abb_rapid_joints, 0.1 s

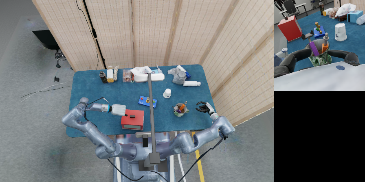R joints 22 -58 -17 -65 -91 64 102, 341 -461 164, 34 91 -23, 88 -40 -27, 34, tips -2 93 120, -15 122 146, -20 78 91, -37 79 82, -54 81 72. L joints -69 -40 14 -91 143 72 -18, 278 176 231, -6 1 -100, -13 -99 0, 65, tips 3 85 135, 18 138 152, 19 79 82, 36 83 73, 54 83 67. Camera -119 46 1397, 46 -1 -89, -4 -100 -2
T_ROB_R: MoveAbsJ [22.3,-58.1,-16.7,-65.3,-91.0,64.5,101.6], vmax, fine, tool0;
T_ROB_R: g_MoveTo 33.7;
T_ROB_R: Set_thumb [-1.9,93.1,120.5];
T_ROB_R: Set_index [-14.9,122.0,146.3];
T_ROB_R: Set_middle [-19.7,77.8,90.8];
T_ROB_R: Set_ring [-37.4,79.4,82.4];
T_ROB_R: Set_little [-54.5,81.2,72.2];
T_ROB_L: MoveAbsJ [-68.8,-40.0,14.1,-90.7,142.9,71.6,-18.2], vmax, fine, tool0;
T_ROB_L: g_MoveTo 65.1;
T_ROB_L: Set_thumb [3.0,84.8,135.4];
T_ROB_L: Set_index [18.3,137.6,152.5];
T_ROB_L: Set_middle [18.8,79.0,82.3];
T_ROB_L: Set_ring [35.8,83.1,73.3];
T_ROB_L: Set_little [54.3,83.4,67.0];

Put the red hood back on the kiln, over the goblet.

Stop;
